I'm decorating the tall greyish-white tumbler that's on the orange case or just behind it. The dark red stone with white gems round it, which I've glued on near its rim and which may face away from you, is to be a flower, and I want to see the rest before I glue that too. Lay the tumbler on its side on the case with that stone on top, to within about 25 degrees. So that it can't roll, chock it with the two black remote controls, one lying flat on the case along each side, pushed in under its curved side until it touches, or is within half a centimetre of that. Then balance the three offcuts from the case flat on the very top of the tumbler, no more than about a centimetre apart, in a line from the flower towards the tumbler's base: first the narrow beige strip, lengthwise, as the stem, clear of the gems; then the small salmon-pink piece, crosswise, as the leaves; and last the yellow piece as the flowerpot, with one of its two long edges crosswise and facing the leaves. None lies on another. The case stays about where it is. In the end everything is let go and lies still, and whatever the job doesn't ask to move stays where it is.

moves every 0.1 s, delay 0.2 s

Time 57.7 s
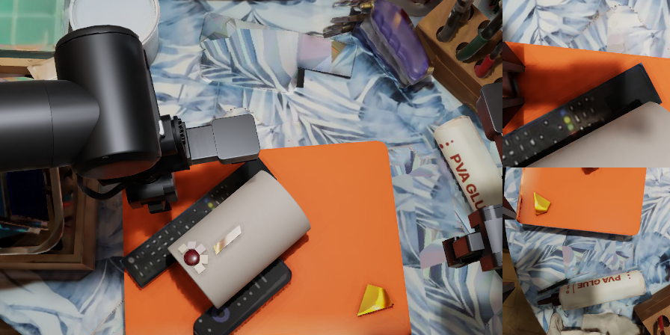C576 R560696284500600500598500518062e629619245 L470735308500600500520500402027e414632284

hold
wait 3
L501489498
L501477498
L510461499500499499490
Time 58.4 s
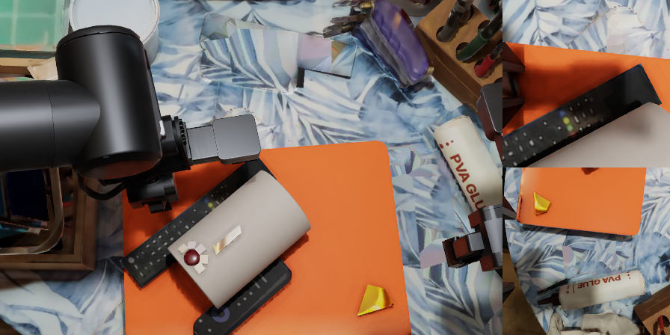C576 R560696284500600500598500518062e629619245 L469734307499600500520500402027e414631284

L516453497501498499490
L526451494501498499504
L532453490
L537458489501498499490e525469512
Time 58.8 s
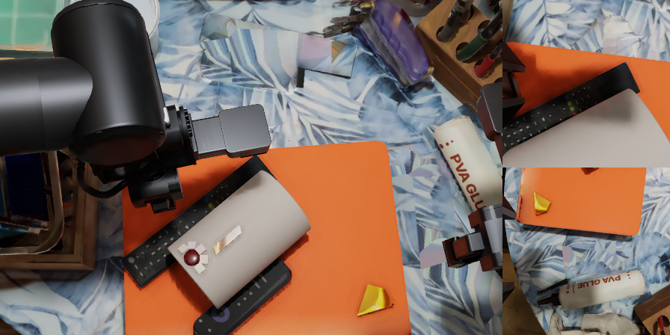C576 R560696284500600500598500518062e629619245 L474718304499600499523499403026e416625286

L538462488e530461511
L532474491502498501504
L527485492
L521492492500499500490
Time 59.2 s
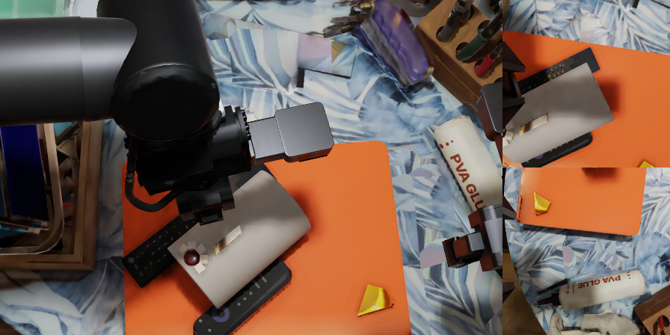C576 R560696284500600500598500518061e629619245 L490703298501600500526500403026e424616289

L517494494
L511496497500499500504
L507502498e509494501
L505507499501499500490e507498501
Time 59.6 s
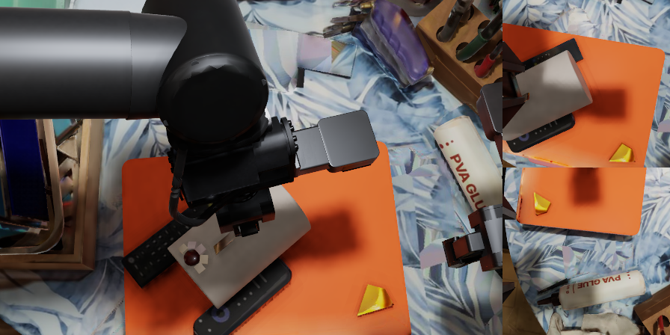C576 R560696284500600500598500518061e629619245 L497701295501600499527499404026e431612291

L503508499
L503507497500500501504
L504507497
L504507498499500500490
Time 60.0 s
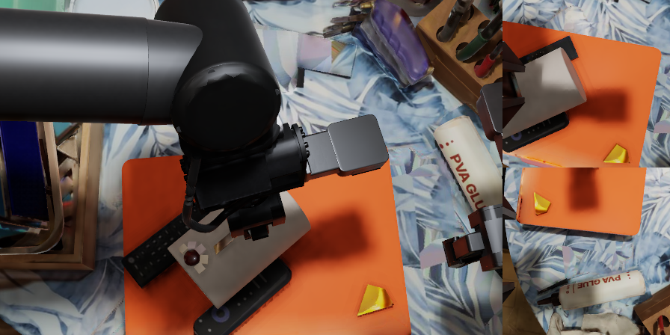C576 R560696284500600500598500518061e629619245 L498703294500600500527500404026e434612291

L503507498
L502505499500499500504
L502502499
L501501500500500500490e499505500
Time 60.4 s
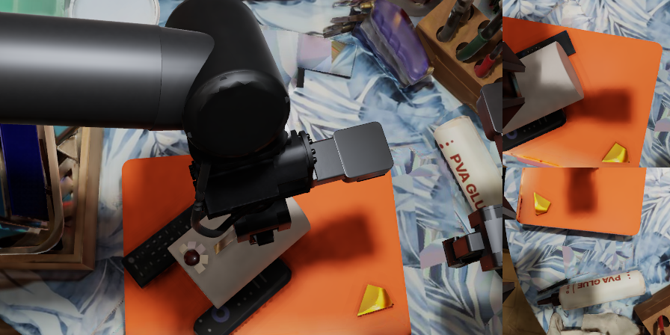C576 R560696284500600500598500518061e629619245 L500706293500600500528500404026e435613291

Le499505500
L501500500500500500504
hold
L500499500500500500490
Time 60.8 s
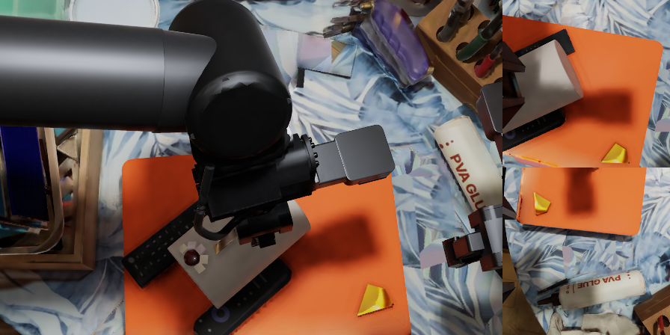C576 R560696284500600500598500518061e629619245 L500706293500600500527500404026e435614292

hold
L500504500500500499504
L500508500500501499500
L500509498499502500490
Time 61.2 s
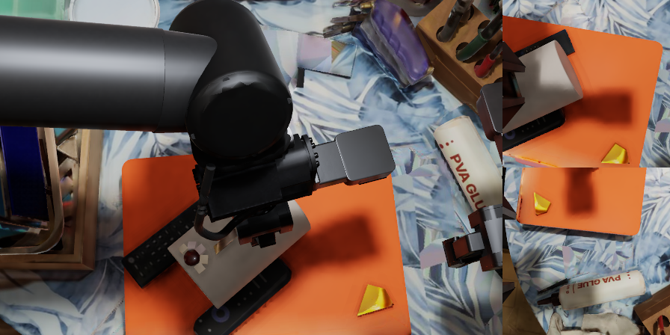C576 R560696284500600500598500518061e629619245 L500707294500600501527501404026e435615292

L500507498
L501505499500501500504
L500505500
L500507500500500500490
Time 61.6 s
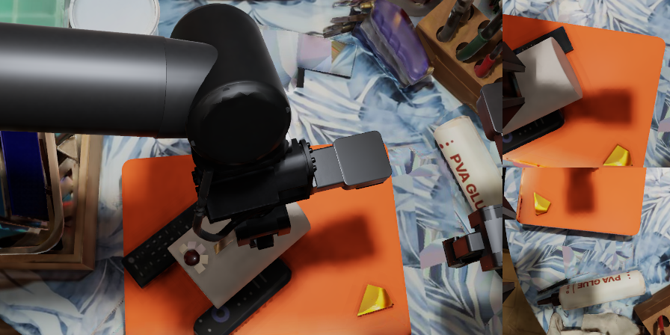C576 R560696284500600500598500518061e629619245 L500710293500600500525500403026e435617292

L500507499
L501504499499500500514
L501501500500500500511
L500500500500500500508
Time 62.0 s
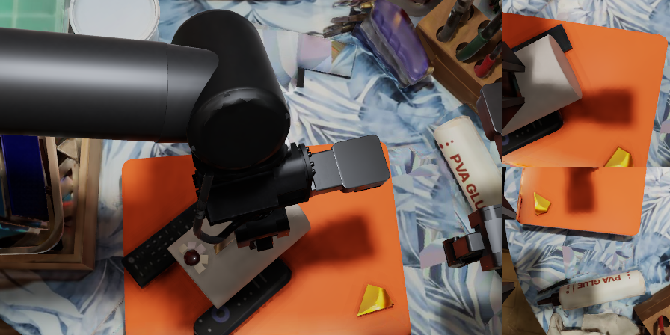C576 R560696284500600500598500518061e629619245 L500712293500600500525500403028e435619292

hold
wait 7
R496511496500497500500 L500492501
R493522492500494500500 L500483501
R489530486498492500500 L495475501501498498500
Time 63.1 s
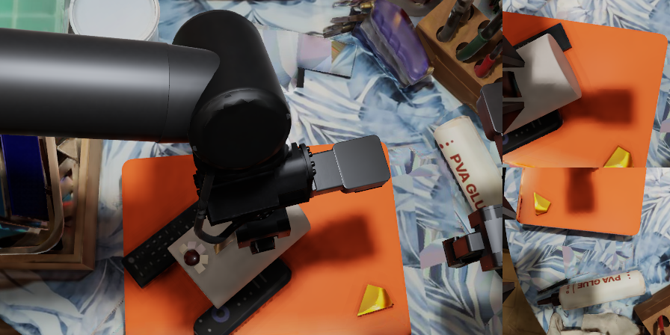C576 R560697284500600501598500519061e629620247 L500711293500600499525499403036e434617291

R488533485498492500500 L490473501502497497500
R493521489499496500500 L492483501502498498500
R493517490499497500500 L485487501502497497500
R489519492499495500500 L474486499502495496500
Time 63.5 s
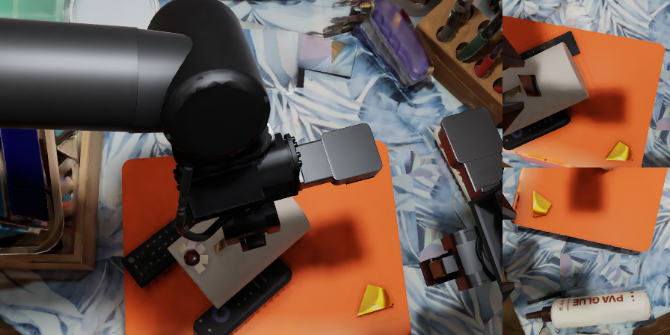C576 R556708280500600500596500528061e627622252 L497703293502600501528500404036e428613290

R488522489498494500500 L470484499502494495500
R486520490499495500500 L470486498502494495500
R483519489499495500500 L468488499503494495500
R483517489499494500500 L468489499503494495500
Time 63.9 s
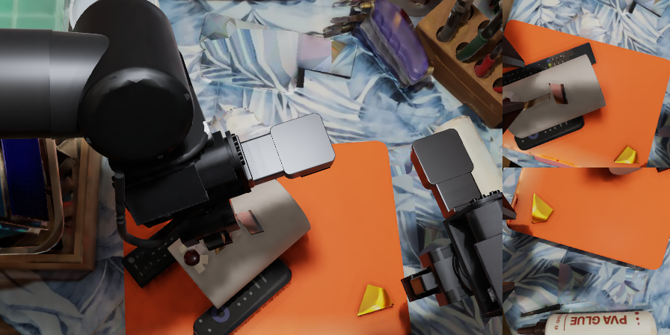C576 R552715278500600501594500535061e624625257 L485698292508600504535500406036e413611284

R482516490499494500500 L469489498502494495500
R480515491499495500500 L467490498502494495500
R480514491499495500500e485518517 L467491499502494495500e461509466
R483513492500496499500e486517513 L468492499502494495500
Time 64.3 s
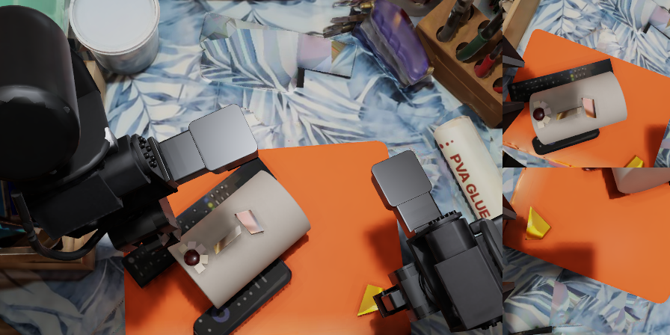C576 R544721274499600500591501542061e619629265 L472694292514599508543501410036e396612273

R484512494500497500500 L472493498502494496500
R487510496 L476494498502495497500
R491508497 L481496499502497497500
R494506497 L488497500501498498500
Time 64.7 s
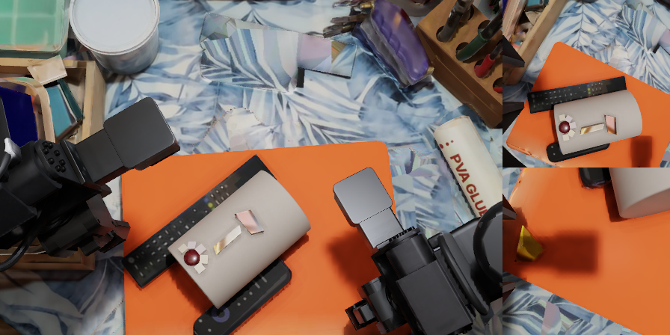C576 R538726273500600500589500546061e614634270 L460691291519597511550500413036e384615261

R498503498 L490498499501498498500
L490498500
L490498499500498499500
L493498500
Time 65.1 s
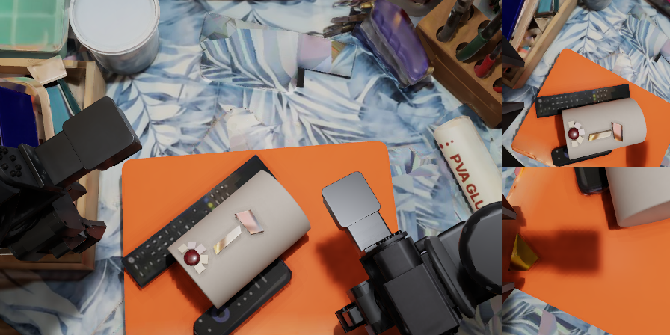C576 R536727272499600500589500546061e612635272 L455690291522597513552500415036e379616253

L494498500501499499500
L494498500
L494498500501499499500
L494498500
